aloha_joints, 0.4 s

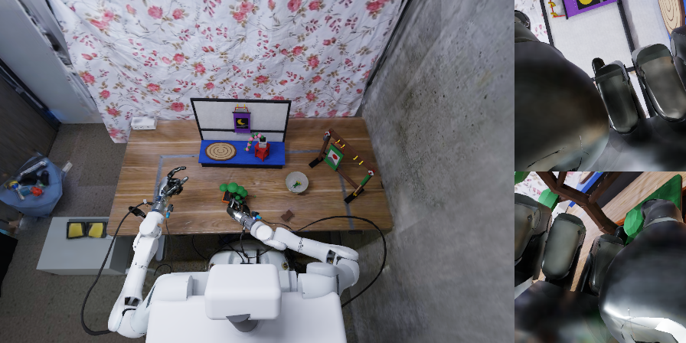R joints -35 -44 -71 -117 -149 14 18, 485 52 59, 96 -7 -29, -5 -100 7, 23, tips 2 -155 237, 2 -189 239, 9 -149 145, 31 -152 139, 49 -153 126. L joints 83 40 -11 -112 -46 -1 -6, 520 284 253, 42 -88 23, 84 27 -47, 73, tips -41 131 229, -42 218 227, -17 159 128, 3 162 122, 21 171 111. Camera -80 -21 1379, 48 -2 -88, -2 -100 1
[1.454, 0.704, -0.191, -1.951, -0.805, -0.023, -0.100, 0.77, -0.041, 0.131, 0.229, -0.042, 0.218, 0.227, -0.017, 0.159, 0.128, 0.003, 0.162, 0.122, 0.021, 0.171, 0.111, -0.607, -0.772, -1.247, -2.034, -2.600, 0.243, 0.306, 0.25, 0.002, -0.155, 0.237, 0.002, -0.189, 0.239, 0.009, -0.149, 0.145, 0.031, -0.152, 0.139, 0.049, -0.153, 0.126]

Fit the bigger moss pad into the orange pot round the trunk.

[1.454, 0.704, -0.191, -1.951, -0.805, -0.023, -0.100, 0.79, -0.041, 0.131, 0.229, -0.042, 0.217, 0.227, -0.017, 0.158, 0.128, 0.003, 0.162, 0.122, 0.021, 0.171, 0.111, -0.591, -0.762, -1.192, -2.061, -2.440, 0.326, 0.285, 0.09, 0.002, -0.155, 0.238, 0.002, -0.189, 0.239, 0.009, -0.149, 0.145, 0.031, -0.152, 0.139, 0.049, -0.153, 0.126]
